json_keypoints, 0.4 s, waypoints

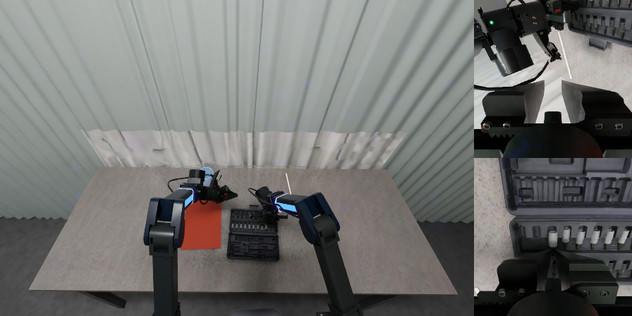R 410 -89 34, 12 0 -99, 8 100 1, 6. L 456 61 200, 18 -87 -46, 30 50 -82, 22. Camera -56 67 1016, 67 -2 -74, -3 -100 0
{"right": {"points": [395.8, -89.4, 152.8, 409.2, -102.3, 33.5, 411.4, -76.1, 33.9]}, "left": {"points": [434.7, 165.5, 255.0, 462.3, 71.7, 182.4, 449.9, 50.8, 216.7]}}

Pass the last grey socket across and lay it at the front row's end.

{"right": {"points": [396.2, -90.4, 148.2, 409.6, -101.8, 29.1, 411.4, -81.9, 29.1]}, "left": {"points": [435.0, 165.2, 255.1, 462.3, 71.6, 182.1, 449.7, 50.7, 216.2]}}
